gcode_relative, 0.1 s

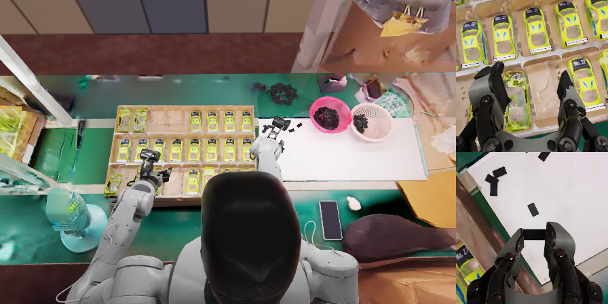R 552 -212 119, 49 -33 -81, -55 -84 2, 27. L 426 279 185, 73 -17 -67, -22 -98 0, 65. Camera 29 29 1281, 39 -2 -92, -3 -100 1

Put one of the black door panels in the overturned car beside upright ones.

T1 G91 G1 X-4.2 Y6.1 Z6.7 A-0.4 B-1.1 C1.7 S0.0
T2 G91 G1 X0.0 Y0.0 Z0.0 A0.0 B0.0 C0.0 S63.6
